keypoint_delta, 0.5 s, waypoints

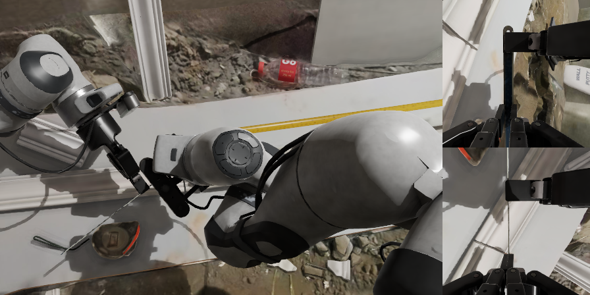R -90 849 406, -33 87 37, -58 -50 65, 2. L -164 851 358, 58 49 -65, 33 -87 -37, 12. Camera 963, 0 88 47, 100 0 0

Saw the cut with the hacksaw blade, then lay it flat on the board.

R503501500495496503501500497 L500500500510472489490527512
